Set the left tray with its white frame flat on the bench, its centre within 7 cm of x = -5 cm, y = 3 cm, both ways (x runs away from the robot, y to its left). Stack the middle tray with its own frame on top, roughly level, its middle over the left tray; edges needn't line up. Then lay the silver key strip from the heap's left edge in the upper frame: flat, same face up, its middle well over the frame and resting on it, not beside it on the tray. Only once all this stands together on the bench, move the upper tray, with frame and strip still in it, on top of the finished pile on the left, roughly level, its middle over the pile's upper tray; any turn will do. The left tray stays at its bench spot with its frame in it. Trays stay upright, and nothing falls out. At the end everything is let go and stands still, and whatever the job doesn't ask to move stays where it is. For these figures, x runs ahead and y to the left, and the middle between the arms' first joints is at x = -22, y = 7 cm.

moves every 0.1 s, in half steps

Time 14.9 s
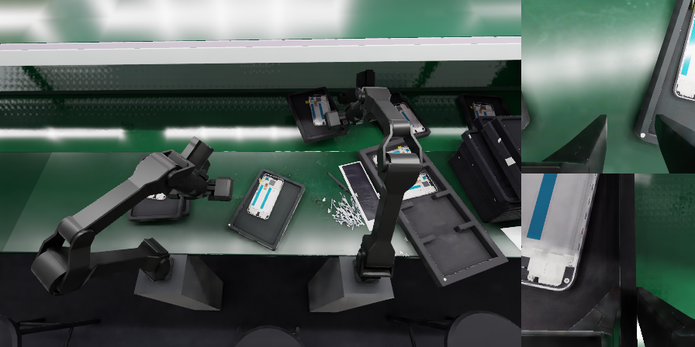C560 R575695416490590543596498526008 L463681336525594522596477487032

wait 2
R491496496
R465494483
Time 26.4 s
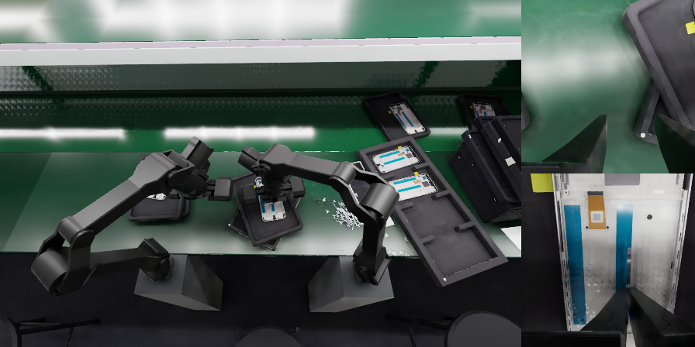C560 R507700338499600501598501520001 L463681336525594522596477487032

R500502500500500500510
R500500498500500500508
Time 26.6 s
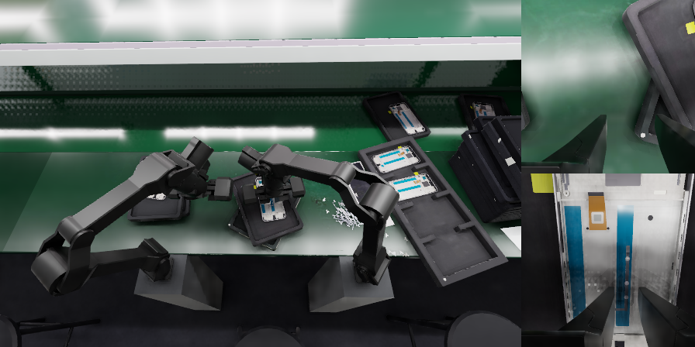C560 R507701338499600501598501520010 L463681336525594522596477487032

R500500498500498500495
hold
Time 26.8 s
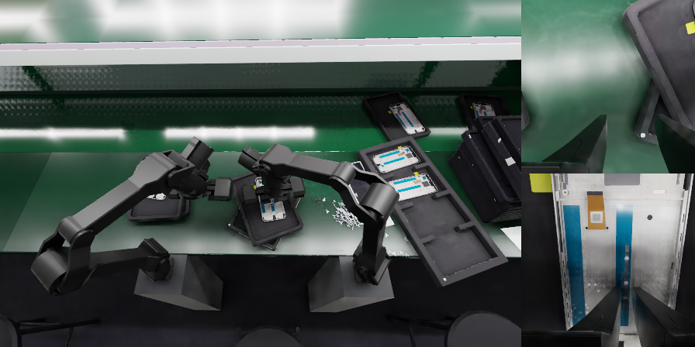C560 R507701338499600501598501520008 L463681336525594522596477487032

hold
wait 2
R500486500
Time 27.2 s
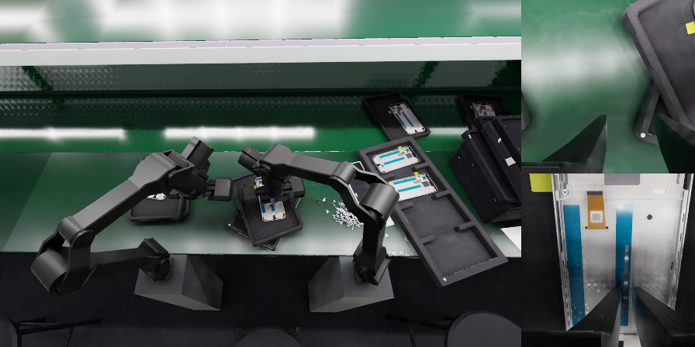C560 R507700338499600501598501520008 L463681336525594522596477487032

R500472500
R522450501510504502500
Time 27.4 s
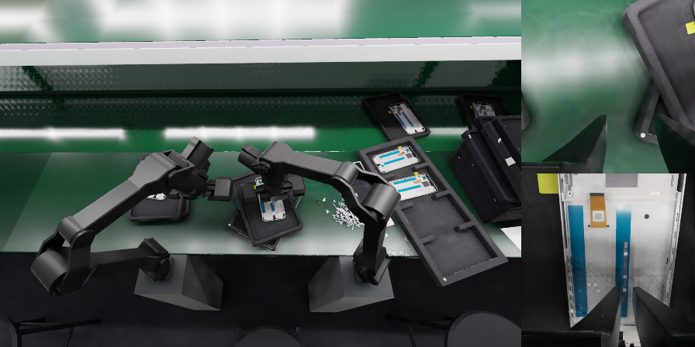C560 R508697338499600502598501520008 L463681336525594522596477487032

R547440501518506502500
R576436502522506503535
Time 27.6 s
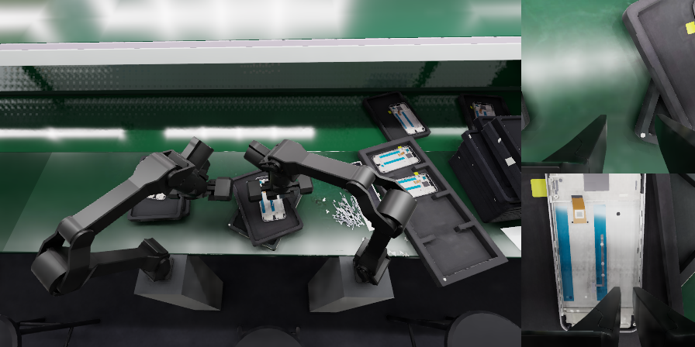C560 R513690338498600509598501518015 L463681336525594522596477487032

R590438501522506501535
R598436501522506501521
